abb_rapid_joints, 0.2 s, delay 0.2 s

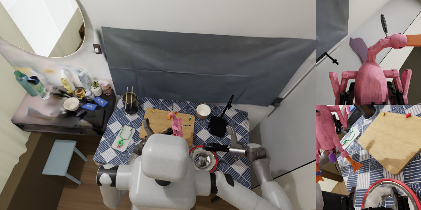R joints -70 62 54 -118 68 36 55, 265 -257 166, 26 84 -47, 59 -53 -61, 70. L joints 12 6 22 -105 -59 20 -53, 322 -64 277, 27 -75 60, -73 24 64, 62. Camera -181 10 1243, 56 4 -83, 7 -100 0
T_ROB_R: MoveAbsJ [-70.5,62.4,53.6,-117.9,68.5,36.0,55.3], vmax, fine, tool0;
T_ROB_R: g_MoveTo 69.5;
T_ROB_L: MoveAbsJ [12.3,6.0,22.1,-105.1,-59.2,20.2,-53.3], vmax, fine, tool0;
T_ROB_L: g_MoveTo 61.7;

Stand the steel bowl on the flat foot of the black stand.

T_ROB_R: MoveAbsJ [-71.6,60.5,58.7,-121.2,49.9,47.7,51.1], vmax, fine, tool0;
T_ROB_R: g_MoveTo 29.7;
T_ROB_L: g_MoveTo 21.1;
